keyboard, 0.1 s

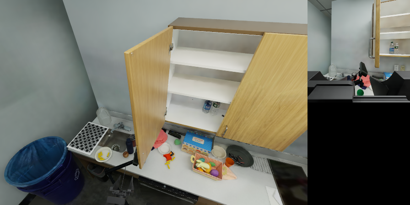R -168 918 361, 10 -33 94, 99 -2 -12, 74. Camera 1399, 1 63 77, 100 -1 0

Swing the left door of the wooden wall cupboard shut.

> r5 w8
